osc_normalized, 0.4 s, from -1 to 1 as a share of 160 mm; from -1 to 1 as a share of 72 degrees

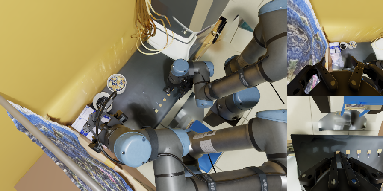R 322 -130 16, 0 0 -100, -3 100 0, 13. L 377 288 470, 50 1 -87, 0 -100 -1, 88. Camera 194 294 1255, 18 -22 -96, -79 -62 0

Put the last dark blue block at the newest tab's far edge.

[0.000, 0.000, 0.003, 0.002, -0.002, 0.001, 0.55, 0.000, 0.000, 0.000, 0.000, 0.000, 0.000, -1.00]
